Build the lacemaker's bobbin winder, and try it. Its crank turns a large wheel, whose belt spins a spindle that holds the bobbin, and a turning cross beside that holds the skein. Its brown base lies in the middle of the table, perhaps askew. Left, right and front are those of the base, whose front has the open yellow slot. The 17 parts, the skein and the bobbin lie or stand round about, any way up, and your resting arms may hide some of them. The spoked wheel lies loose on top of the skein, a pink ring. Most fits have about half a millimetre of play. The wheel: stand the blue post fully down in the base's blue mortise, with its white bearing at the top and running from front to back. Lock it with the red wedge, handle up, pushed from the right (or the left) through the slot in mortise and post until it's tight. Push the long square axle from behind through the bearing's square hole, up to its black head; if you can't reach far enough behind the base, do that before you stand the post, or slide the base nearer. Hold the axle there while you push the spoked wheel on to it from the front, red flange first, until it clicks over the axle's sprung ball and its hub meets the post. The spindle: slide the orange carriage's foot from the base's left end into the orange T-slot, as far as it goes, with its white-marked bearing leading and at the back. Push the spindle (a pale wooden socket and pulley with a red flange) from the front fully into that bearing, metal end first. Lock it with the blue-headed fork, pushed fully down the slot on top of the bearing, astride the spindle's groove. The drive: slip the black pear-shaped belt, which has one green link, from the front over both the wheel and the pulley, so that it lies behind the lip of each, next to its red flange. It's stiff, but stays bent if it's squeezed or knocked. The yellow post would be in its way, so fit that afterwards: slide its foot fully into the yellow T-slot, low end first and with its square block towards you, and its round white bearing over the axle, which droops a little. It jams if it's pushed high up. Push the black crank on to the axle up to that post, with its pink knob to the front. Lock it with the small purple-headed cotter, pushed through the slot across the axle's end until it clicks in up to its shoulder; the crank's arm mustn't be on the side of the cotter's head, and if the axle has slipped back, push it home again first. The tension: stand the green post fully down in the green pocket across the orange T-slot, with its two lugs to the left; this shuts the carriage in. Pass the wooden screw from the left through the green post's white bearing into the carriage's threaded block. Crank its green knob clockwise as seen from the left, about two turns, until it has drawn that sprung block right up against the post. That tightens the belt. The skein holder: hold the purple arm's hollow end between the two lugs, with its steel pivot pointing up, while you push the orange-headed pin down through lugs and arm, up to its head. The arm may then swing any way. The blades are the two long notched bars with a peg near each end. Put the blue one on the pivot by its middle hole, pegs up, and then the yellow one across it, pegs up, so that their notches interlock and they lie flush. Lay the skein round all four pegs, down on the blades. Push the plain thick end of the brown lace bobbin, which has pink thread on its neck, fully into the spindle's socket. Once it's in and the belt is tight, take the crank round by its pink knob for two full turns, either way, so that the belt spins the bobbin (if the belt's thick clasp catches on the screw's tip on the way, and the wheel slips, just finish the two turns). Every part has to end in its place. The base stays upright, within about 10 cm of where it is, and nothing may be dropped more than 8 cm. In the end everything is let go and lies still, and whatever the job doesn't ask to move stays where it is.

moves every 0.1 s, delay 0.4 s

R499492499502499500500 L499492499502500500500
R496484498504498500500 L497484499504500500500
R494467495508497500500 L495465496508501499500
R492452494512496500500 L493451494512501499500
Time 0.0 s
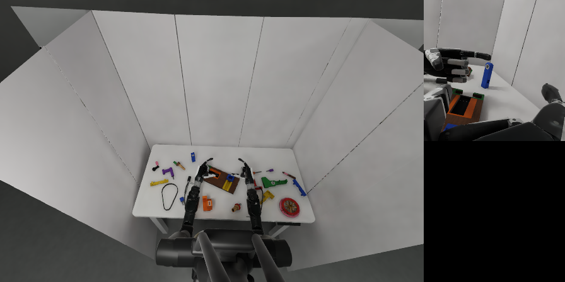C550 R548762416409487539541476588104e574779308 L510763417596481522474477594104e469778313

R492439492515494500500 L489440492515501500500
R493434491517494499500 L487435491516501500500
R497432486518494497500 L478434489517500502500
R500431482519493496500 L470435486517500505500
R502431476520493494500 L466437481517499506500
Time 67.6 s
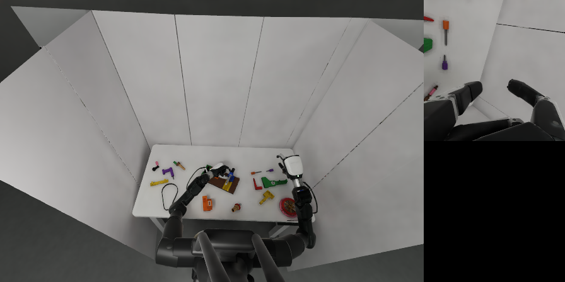C550 R603711396482567572471427562029e629753305 L540780408580550467543490590018e456759341

L503490502
L503490502502501498500
L502490502
L501492502
L501494501
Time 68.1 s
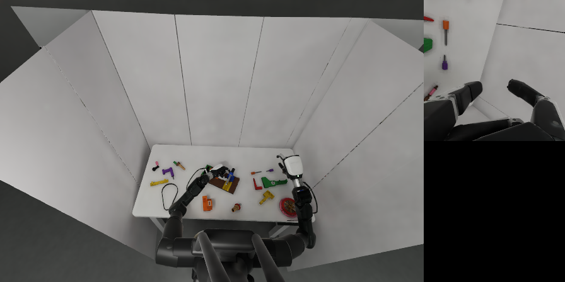C550 R603711396482567572471427562029e629753305 L539783408579551466543494590027e456760340

L501496501
L501497501
L500498501
hold
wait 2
L497497503
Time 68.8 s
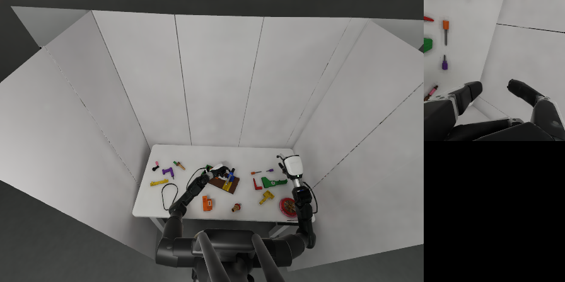C550 R603711396482567572471427562029e629753305 L539783408579551466543493590028e456759341

L493495505
L486492510
L479490513
L467489512501497501500
L459488508502496502500
L445488499502495504500
L433490492502493505500
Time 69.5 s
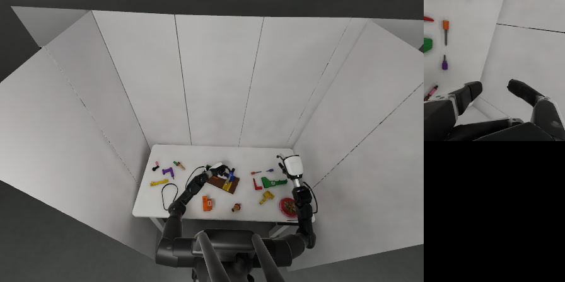C550 R603711396482567572471427562029e629753305 L537780410579550465544492589028e454758341

L424492488503491505500
L420493485503491506500
L420494483503491506500
L419493483503491506500
L420493482503491507500
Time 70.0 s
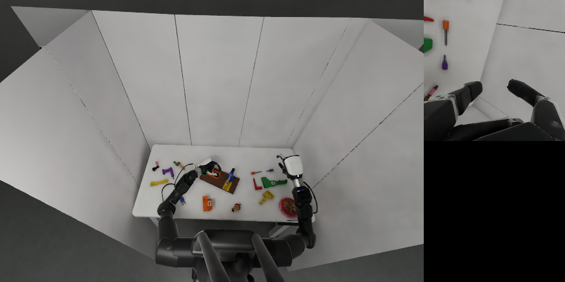C550 R603711396482567572471427562029e629753305 L516772412580554474538489592028e438756338

L420493482503491507500
L421492482503491506500
L421492482503491506500
L425494483502491507500
L429496484502491506500
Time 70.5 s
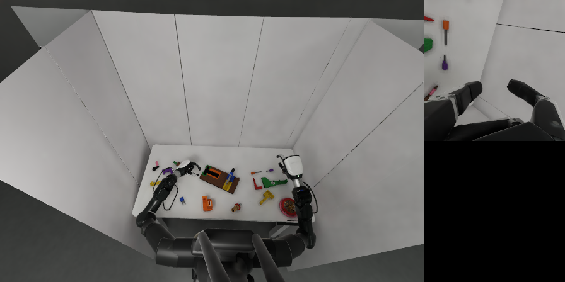C550 R603711396482567572471427562029e629753305 L480765407578562489526484595028e414752323

L449498487501493504500
L464502491499495503500
L482503495499498502500
L493503497
L497503498
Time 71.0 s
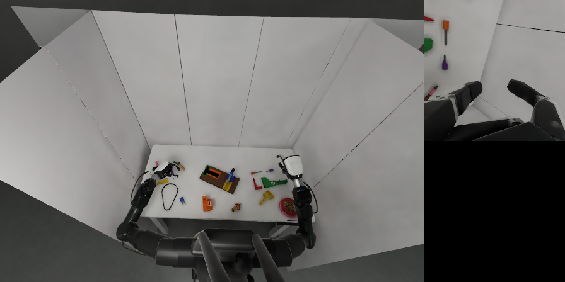C550 R603711396482567572471427562029e629753305 L447759402573568504516478596028e399744308

L498503498
L498503498
L499503498
L499502499
hold
